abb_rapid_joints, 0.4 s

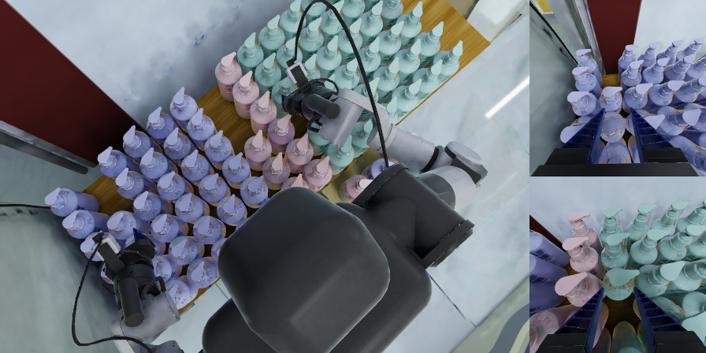R joints 9 -42 3 -124 -17 60 -55, 377 -366 208, 68 -11 -72, -16 -99 1, 56. L joints 12 23 -3 -139 16 66 81, 372 230 259, 76 -12 -64, -16 -99 0, 50. Camera 119 -17 1230, 12 -12 -99, -69 -72 0
T_ROB_R: MoveAbsJ [8.8,-42.3,2.9,-123.8,-17.5,60.4,-55.4], vmax, fine, tool0;
T_ROB_R: g_MoveTo 55.8;
T_ROB_L: MoveAbsJ [12.0,22.9,-3.1,-138.5,15.6,65.5,81.1], vmax, fine, tool0;
T_ROB_L: g_MoveTo 49.7;

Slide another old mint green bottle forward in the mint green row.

T_ROB_R: MoveAbsJ [5.0,-41.1,4.8,-117.4,-17.0,57.5,-56.5], vmax, fine, tool0;
T_ROB_R: g_MoveTo 56.4;
T_ROB_L: g_MoveTo 50.3;
